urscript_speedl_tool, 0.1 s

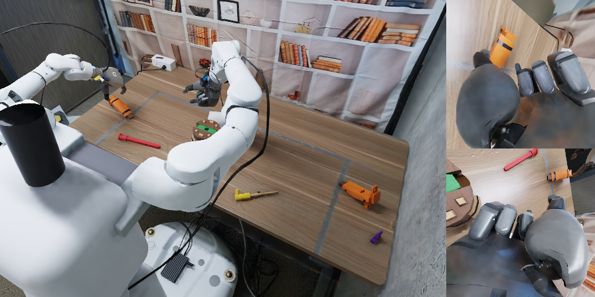R -143 753 996, -91 41 1, -41 -91 -9, 48, tips -66 -135 233, -63 -195 232, -28 -136 138, -7 -141 132, 7 -152 120. L -528 852 1145, -43 84 32, 62 1 79, 63, tips -74 130 222, -74 207 222, -32 148 126, -15 158 120, 5 162 111. Camera 965, 0 73 68, 100 0 0

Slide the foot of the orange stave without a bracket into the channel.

speedl(in_tool([0.000, 0.000, 0.000, 0.00, 0.00, 0.00]), a=5) # right
rq_move(121) # right
set_thumb([0.000, 0.000, 0.000]) # right
set_index([0.000, 0.000, 0.000]) # right
set_middle([0.000, 0.000, 0.000]) # right
set_ring([0.000, 0.000, 0.000]) # right
set_little([0.000, 0.000, 0.000]) # right
speedl(in_tool([0.003, 0.020, 0.023, -0.02, 0.03, 0.02]), a=5) # left
rq_move(77) # left
set_thumb([0.000, 0.000, 0.000]) # left
set_index([0.000, 0.000, 0.000]) # left
set_middle([0.000, 0.000, 0.000]) # left
set_ring([0.000, 0.000, 0.000]) # left
set_little([0.000, 0.000, 0.000]) # left
